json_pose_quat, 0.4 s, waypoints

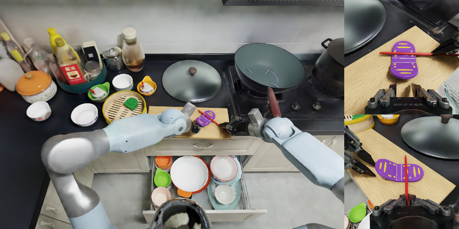R 544 -219 34, 50 53 -68, 73 -68 0, 6. L 535 -104 35, 43 -40 -81, -68 -74 0, 32. Camera 2 18 891, 58 0 -82, 0 -100 0
{"right": {"position": [0.544, -0.219, 0.034], "rotation": [0.159, -0.841, -0.364, -0.367], "gripper": 0.006}, "left": {"position": [0.535, -0.104, 0.035], "rotation": [0.113, 0.886, -0.345, 0.289], "gripper": 0.032}}

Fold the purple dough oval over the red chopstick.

{"right": {"rotation": [0.158, -0.841, -0.364, -0.368], "gripper": 0.000}, "left": {"position": [0.564, -0.129, 0.055], "rotation": [0.123, 0.875, -0.342, 0.319], "gripper": 0.030}}
